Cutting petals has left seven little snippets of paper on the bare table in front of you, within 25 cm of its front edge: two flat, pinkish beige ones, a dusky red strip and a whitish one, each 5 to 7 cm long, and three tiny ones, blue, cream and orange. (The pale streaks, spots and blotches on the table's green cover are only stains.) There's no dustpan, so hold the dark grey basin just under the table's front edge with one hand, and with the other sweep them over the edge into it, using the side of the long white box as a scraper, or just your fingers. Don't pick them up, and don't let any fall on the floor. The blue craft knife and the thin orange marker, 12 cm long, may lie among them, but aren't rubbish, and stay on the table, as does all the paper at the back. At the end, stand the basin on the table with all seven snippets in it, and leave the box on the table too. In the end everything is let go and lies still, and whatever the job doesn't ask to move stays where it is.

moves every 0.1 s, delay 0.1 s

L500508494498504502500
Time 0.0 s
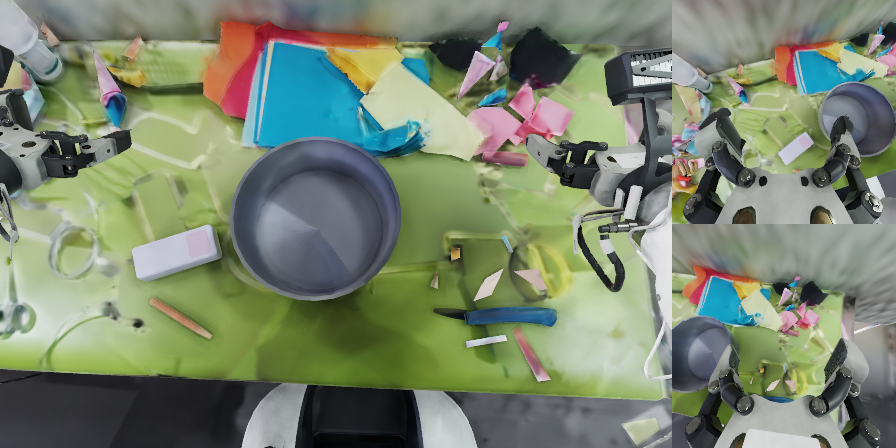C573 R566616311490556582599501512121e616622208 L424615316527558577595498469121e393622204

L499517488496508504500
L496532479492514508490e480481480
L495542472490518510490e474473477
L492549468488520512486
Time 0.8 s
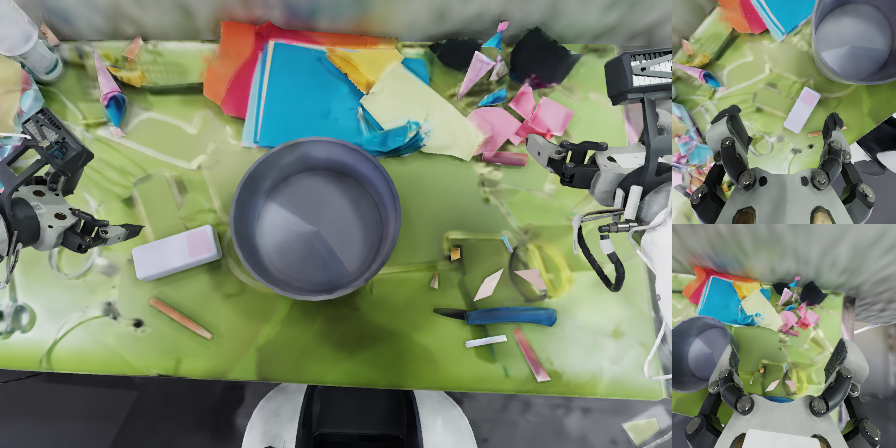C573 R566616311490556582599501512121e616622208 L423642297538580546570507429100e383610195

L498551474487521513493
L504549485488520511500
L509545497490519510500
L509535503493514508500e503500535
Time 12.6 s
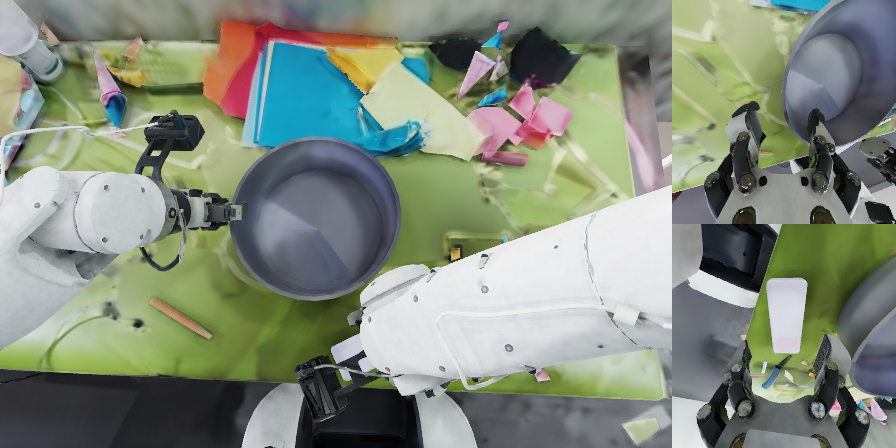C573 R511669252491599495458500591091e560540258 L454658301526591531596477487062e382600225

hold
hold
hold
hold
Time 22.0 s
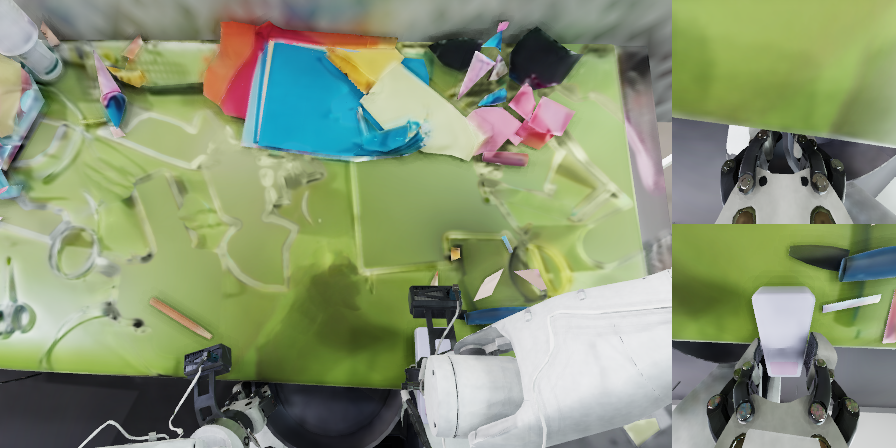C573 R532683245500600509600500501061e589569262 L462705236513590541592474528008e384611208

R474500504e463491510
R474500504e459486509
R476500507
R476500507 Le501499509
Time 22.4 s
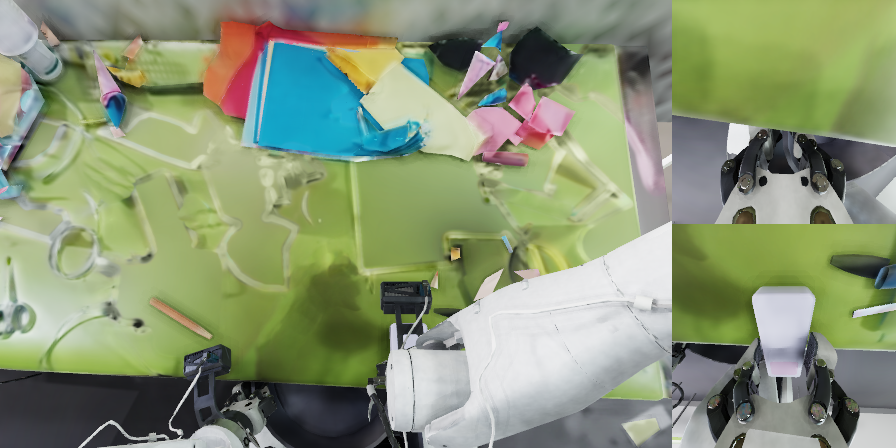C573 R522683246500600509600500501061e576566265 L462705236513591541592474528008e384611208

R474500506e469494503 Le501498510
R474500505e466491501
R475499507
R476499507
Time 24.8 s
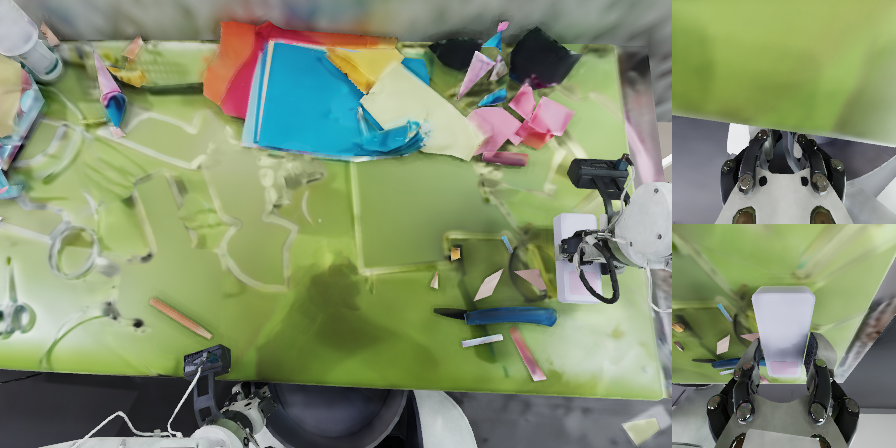C573 R590678287501599510600500495061e601543247 L462705236513591540592474528008e384609215

R503512500
R500506501
R499504502
R499502502
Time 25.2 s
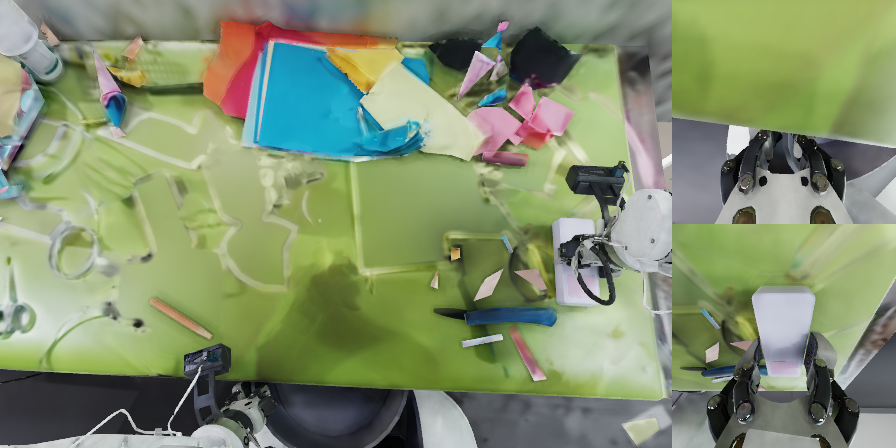C573 R591682287501600509600500494061e601547249 L462705236513590541592474528008e385609217

R499501502
hold
hold
hold
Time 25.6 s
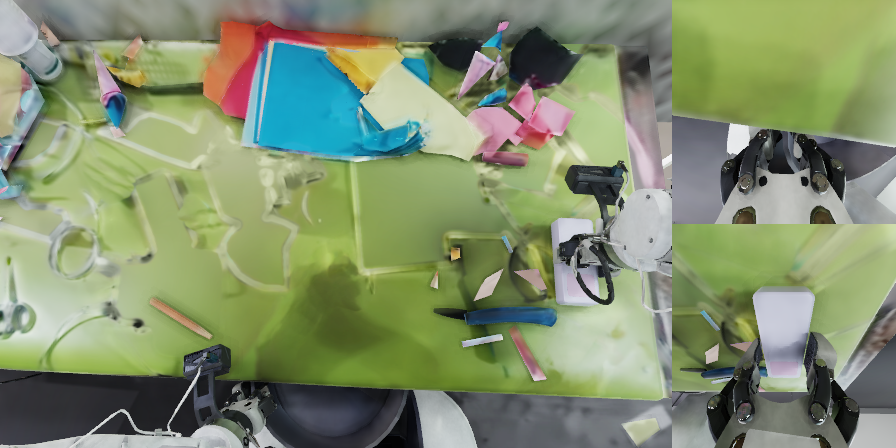C573 R591683287501600509600500494061e601548250 L462705236513591541592474528008e385609217

hold
R500501500500500499490
R500501500500500498490
hold
R500502500
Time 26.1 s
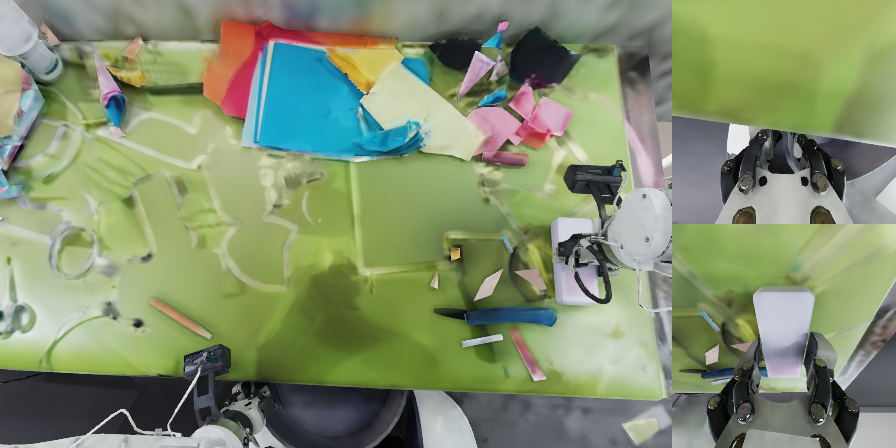C573 R591683288502600509600499494061e601548250 L462705236513591541592474528008e385609217

hold
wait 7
R492501500
R484500500
R477500499
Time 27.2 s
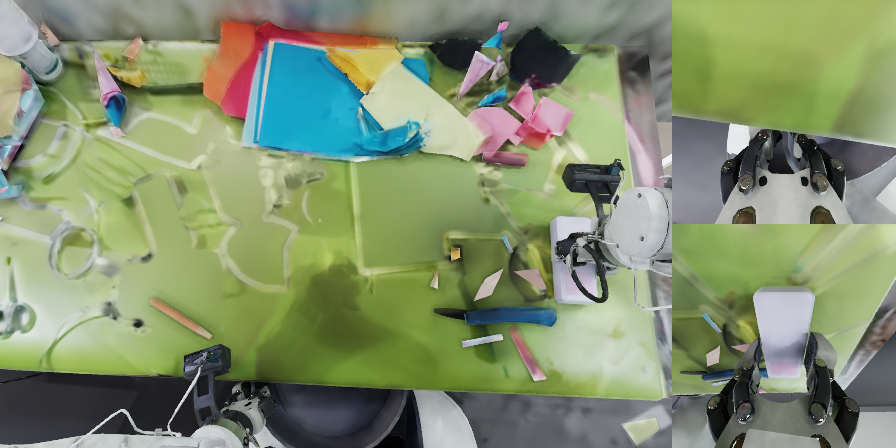C573 R590683288503599510600498494061e600548251 L462705236513591541592474528008e385609217

R476500498
R477500499
R477500499
R477500499
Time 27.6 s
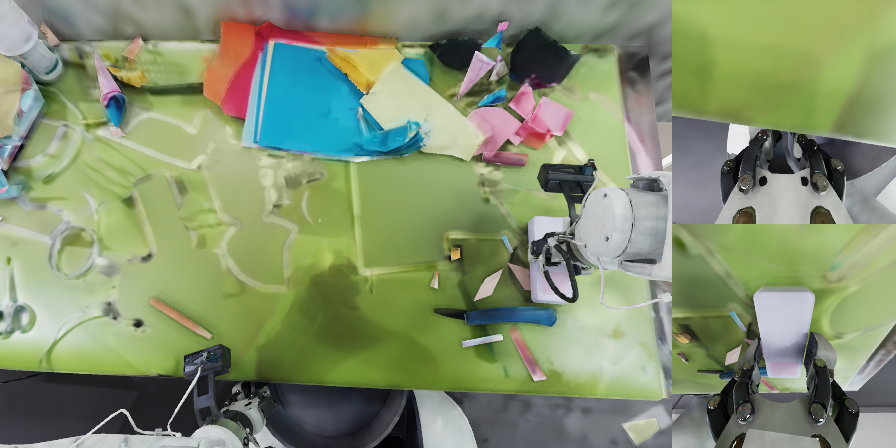C573 R580683288502599510600498494060e597548253 L462705236513591541592474528008e385609217

R477500500
R477500500
R477501500
R477501499
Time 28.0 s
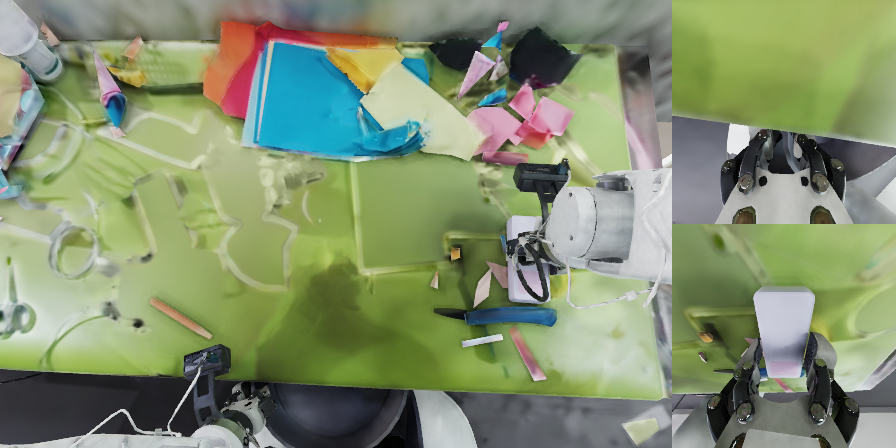C573 R571683288502599510600498494060e593549255 L462705236513591541592474528008e385609217

R477500499
R477500499
R477500500
R477500500
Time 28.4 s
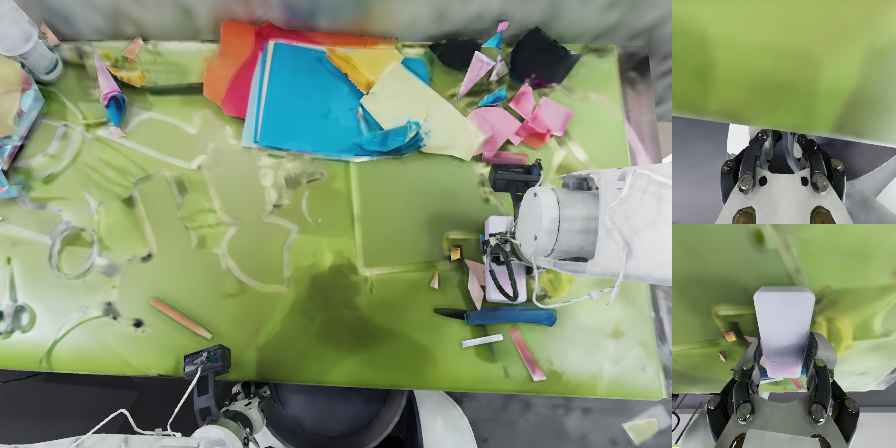C573 R562683288502600510600498494060e589550257 L462705236513591541592474528008e385609217

R477500501500498500490
R477500501500496500490
R478500501500495500490
R478500500500495500490
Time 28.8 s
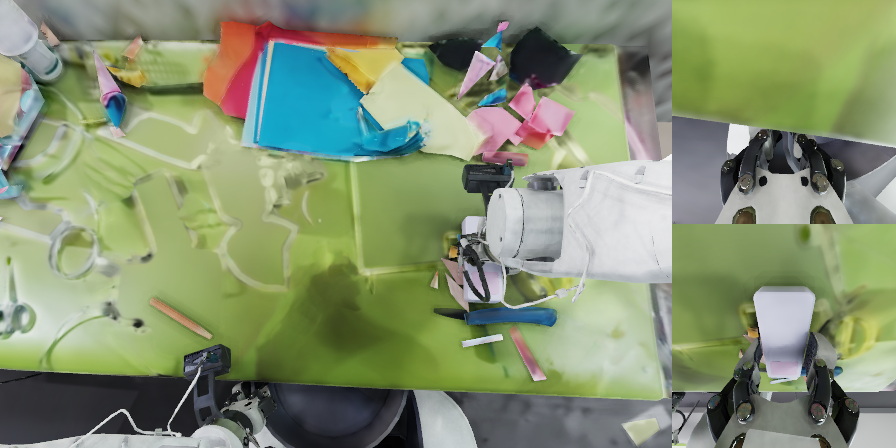C573 R553683289502600510600499498060e584551259 L462705236513591541592474528008e385609217

R478500499500495499490
R478500499499495499490
R477500499499495500490
R479500499500496500490
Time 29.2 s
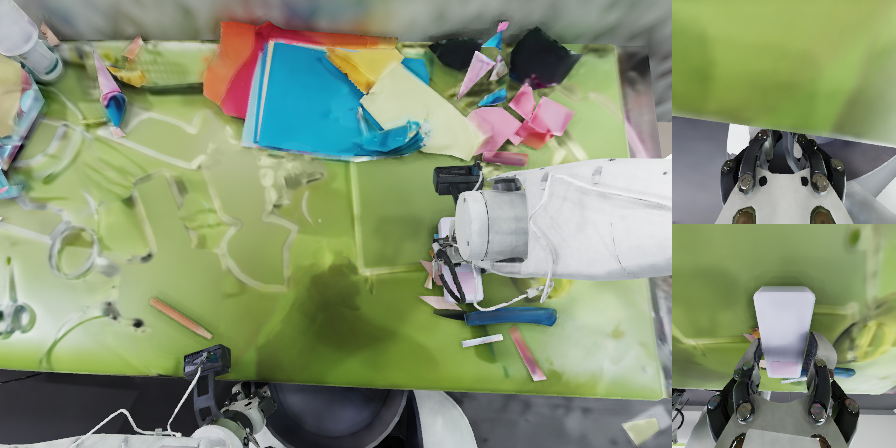C573 R544683289501600510600498505060e579552261 L462705236513591541592474528008e385609217

R480500498500496500490
R488500499
R496500500
hold
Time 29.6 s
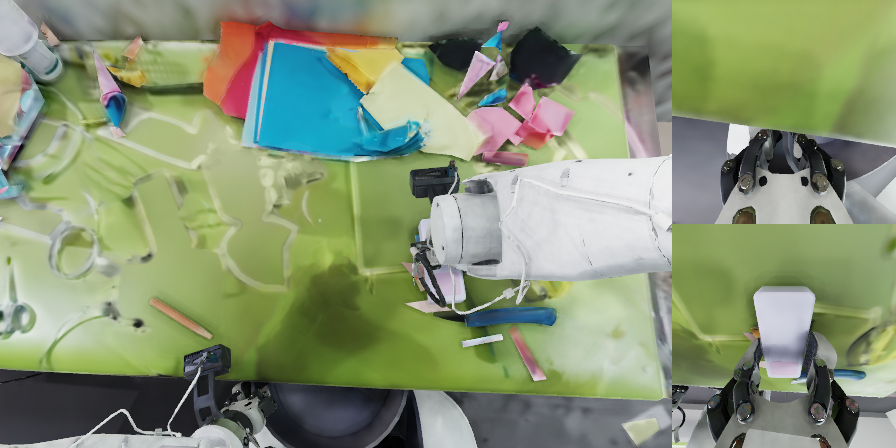C573 R538683288501599510600499509060e575553262 L462705236513591541592474528008e385609217

hold
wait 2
R506500500500497500490
R511500501500495500490
R514500500500494500490
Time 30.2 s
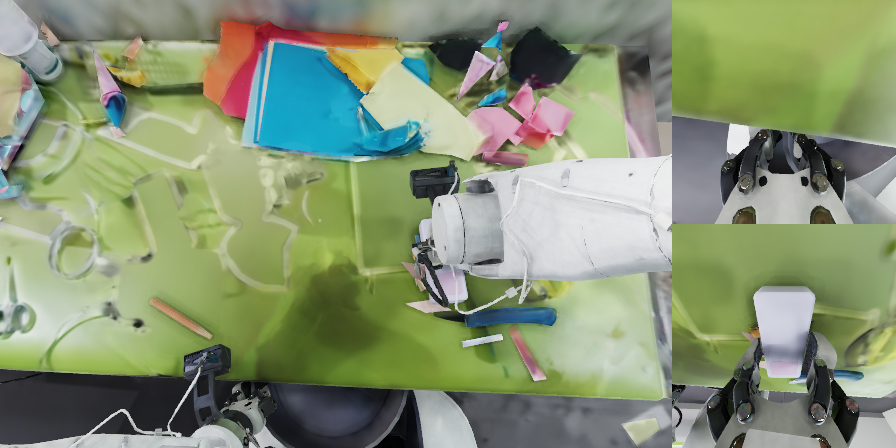C573 R539683288500600510599498512060e575552262 L462705236513591541592474528008e385609217

R513500498500494499490
R512500496500495499490
R510500495500495500490
R502500495499495500490
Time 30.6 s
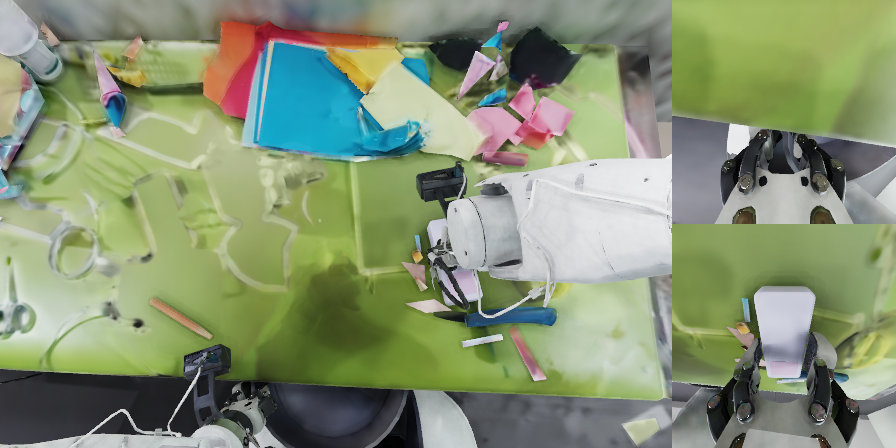C573 R543683288500599510598498520060e576551261 L462705236513591541592474528008e385609217

R494500495499495500490
R487500497500493500490
R484500498500492500490
R483500498500492501490
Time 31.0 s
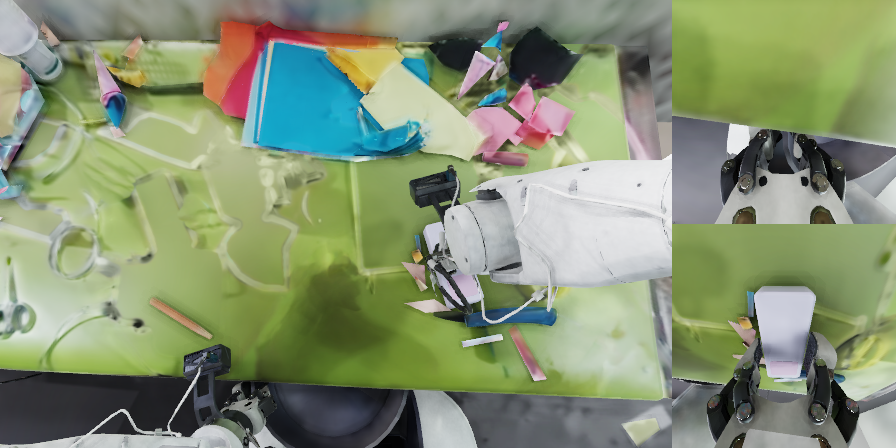C573 R541683287500600510596497528060e574550261 L462705236513591541592474528008e385609217

R484500500500492501490
R485500500500492500490
R484500500500493500490
R484500498500493500490
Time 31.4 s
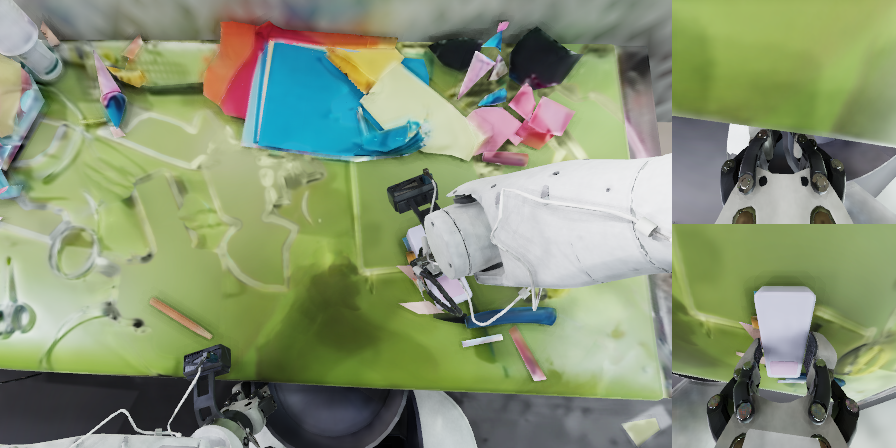C573 R535683286499600510592498538060e570550262 L462705236513591541592474528008e385609217

R484500497500492501490
R484500496500491501490
R485500496500490500490
R482500494500487500490
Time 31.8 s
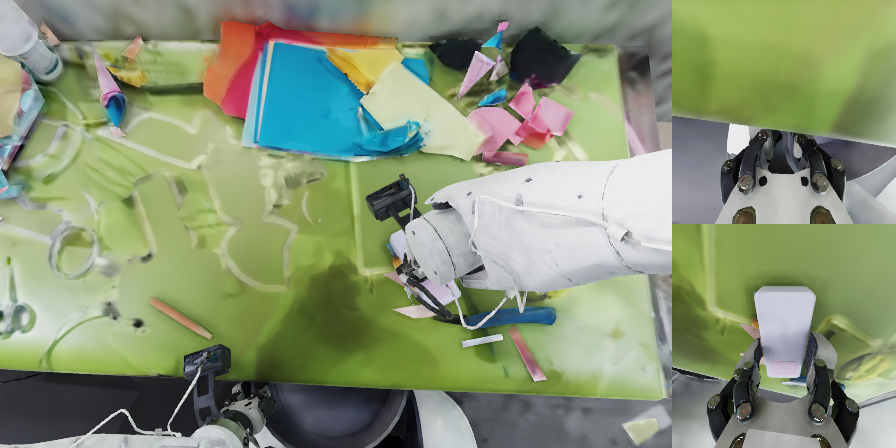C573 R530683285497600510588498548060e565550262 L462705236513591541592474528008e385609217

R479500492500484500490
R478500489499483501490
R479500488499483501490
R480500487500485500490
